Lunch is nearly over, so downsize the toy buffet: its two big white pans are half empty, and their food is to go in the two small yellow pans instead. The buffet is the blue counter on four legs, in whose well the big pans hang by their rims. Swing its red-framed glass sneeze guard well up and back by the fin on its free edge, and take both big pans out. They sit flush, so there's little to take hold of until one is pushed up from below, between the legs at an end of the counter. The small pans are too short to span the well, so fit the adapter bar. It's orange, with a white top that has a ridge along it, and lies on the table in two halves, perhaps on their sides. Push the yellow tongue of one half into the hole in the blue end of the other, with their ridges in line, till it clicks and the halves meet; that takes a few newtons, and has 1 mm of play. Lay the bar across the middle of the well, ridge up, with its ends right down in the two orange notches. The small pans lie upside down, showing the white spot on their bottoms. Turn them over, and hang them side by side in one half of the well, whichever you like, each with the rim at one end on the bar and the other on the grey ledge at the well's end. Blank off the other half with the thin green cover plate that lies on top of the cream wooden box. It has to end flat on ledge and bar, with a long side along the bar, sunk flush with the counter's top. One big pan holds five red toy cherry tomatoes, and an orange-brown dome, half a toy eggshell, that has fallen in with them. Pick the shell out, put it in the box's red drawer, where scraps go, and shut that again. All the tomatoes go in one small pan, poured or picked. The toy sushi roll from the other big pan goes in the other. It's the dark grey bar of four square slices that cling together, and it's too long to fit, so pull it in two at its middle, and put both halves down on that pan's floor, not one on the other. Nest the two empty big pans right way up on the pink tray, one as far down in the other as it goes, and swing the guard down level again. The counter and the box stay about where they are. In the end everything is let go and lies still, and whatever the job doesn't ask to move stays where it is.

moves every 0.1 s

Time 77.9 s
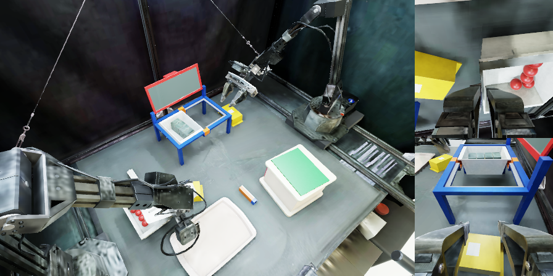C550 R518649425434547442566500425040 L465657324458584535579515559002

L492514495498500504499
L491513496499500504499
L491510495499501504499
L491507496499501504499
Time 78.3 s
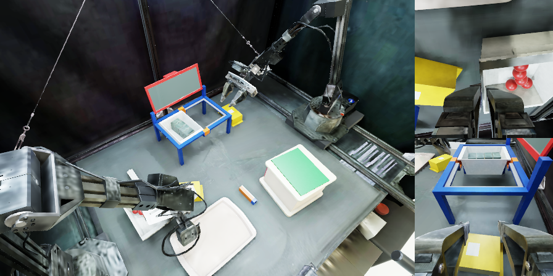C550 R518649425434547442566500425040 L465659324458584535579515559002

L491506495498501504499
L491506495498500504499
L491506495498500504499
L491506495498500504499
